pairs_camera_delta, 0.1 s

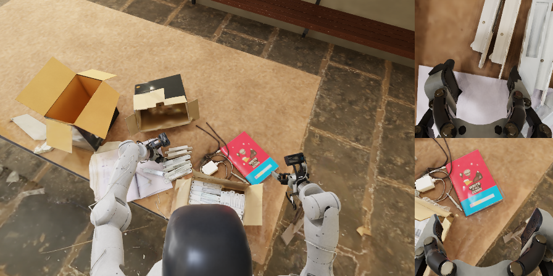R 330 130 1043, -21 -40 89, 97 -20 14, 121. L -233 85 1321, 47 7 88, 50 81 -32, 74. Camera 1225, 2 -48 -88

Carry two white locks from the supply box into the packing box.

L: position x=+30 y=-3 z=+6 rotation rx=+0.0 ry=+0.0 rz=+0.1 grip=-1
